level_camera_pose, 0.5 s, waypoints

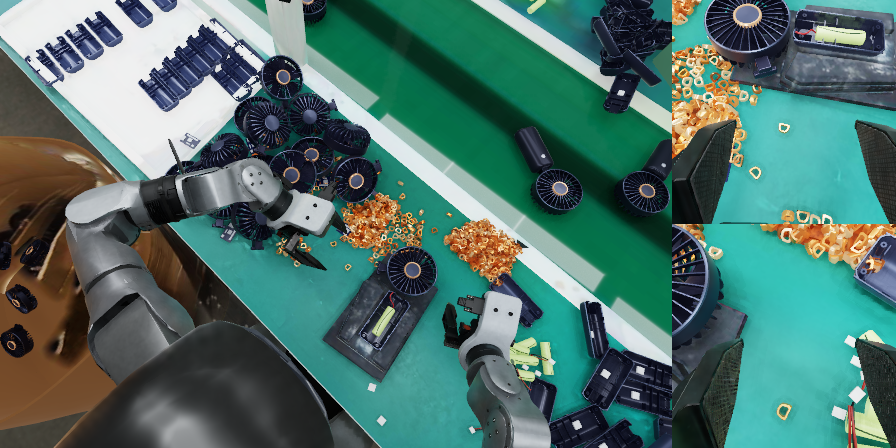R 211 652 76, 11 75 66, 97 8 -25, 59. L -6 608 170, 66 65 -37, -48 -2 -88, 64. Camera 708, 0 95 33, 100 0 0
R553663269511575566597508475059 L499652292566565463452498412064

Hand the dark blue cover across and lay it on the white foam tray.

R563662269510574566598505480071 L499652292566565463452498412066
